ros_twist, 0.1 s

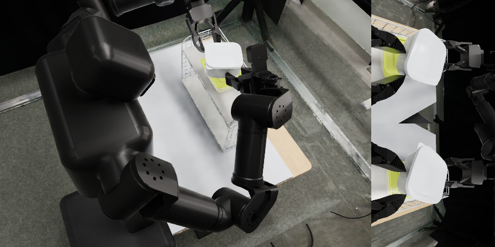R 451 73 300, 5 81 -58, 100 -7 -1, 48. L 426 212 303, -3 -82 -58, -100 4 -1, 46. Camera 14 -466 1116, 22 46 -86, 91 -42 0

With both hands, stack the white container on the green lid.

right_twist: {linear: {x: 0.014, y: 0.004, z: -0.027}, angular: {x: 0.00, y: 0.00, z: 0.00}}
right_gripper: {position: 0.045}
left_twist: {linear: {x: 0.014, y: 0.009, z: -0.026}, angular: {x: 0.00, y: 0.00, z: 0.00}}
left_gripper: {position: 0.045}
